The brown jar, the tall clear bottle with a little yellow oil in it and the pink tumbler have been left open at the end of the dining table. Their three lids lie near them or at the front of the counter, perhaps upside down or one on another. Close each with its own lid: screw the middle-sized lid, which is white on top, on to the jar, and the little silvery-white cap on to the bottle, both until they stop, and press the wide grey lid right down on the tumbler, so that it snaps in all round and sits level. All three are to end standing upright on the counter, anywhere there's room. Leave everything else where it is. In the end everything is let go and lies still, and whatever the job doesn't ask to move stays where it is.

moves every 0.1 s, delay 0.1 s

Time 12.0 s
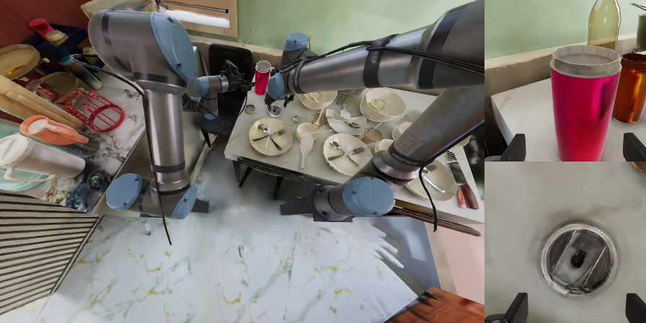C567 R545650394500600500599500515087 L510635435577531556559498420087

L505503503
L503503502501500500500
L504503501
L503503502501501500500
L504503502
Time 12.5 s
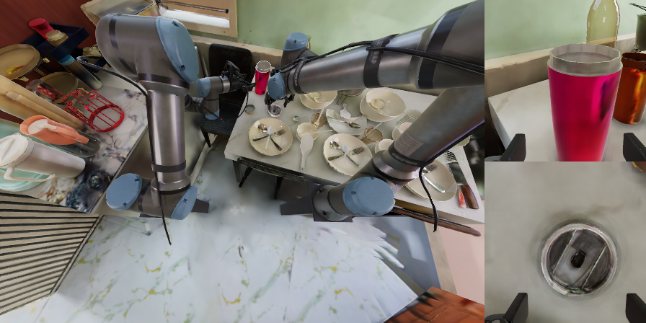C567 R545650394500600500599500515087 L512636436578530556559499419087

L503503502
L502503501
L503502501501501499500
L503502501
L503502501
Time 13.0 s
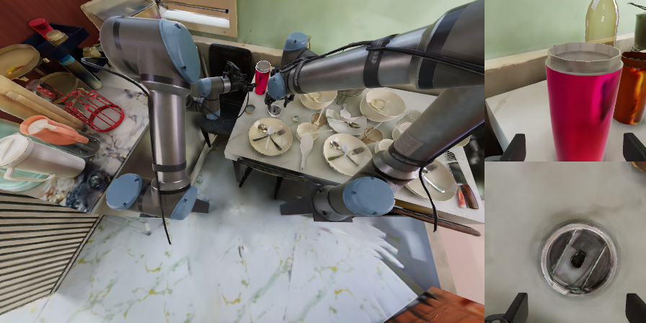C567 R545650394500600500599500515087 L513637437579528555557500418087

L502502502
L502502502
L503502502
L503503501
L503503501
